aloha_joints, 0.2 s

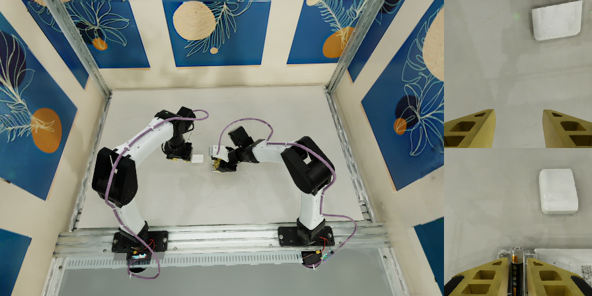R joints 37 110 59 -7 -34 -42, 293 21 32, 4 71 -70, 100 -4 1, 13. L joints -27 102 82 -70 0 -18, 288 157 104, 0 0 -100, -16 -99 0, 35. Camera -176 3 956, 51 -1 -86, -3 -100 -1
[-0.478, 1.778, 1.429, -1.225, -0.003, -0.316, 0.38, 0.645, 1.912, 1.038, -0.121, -0.593, -0.738, 0.14]

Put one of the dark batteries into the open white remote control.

[-0.478, 1.778, 1.429, -1.225, -0.003, -0.316, 0.77, 0.645, 1.912, 1.038, -0.121, -0.593, -0.738, 0.26]
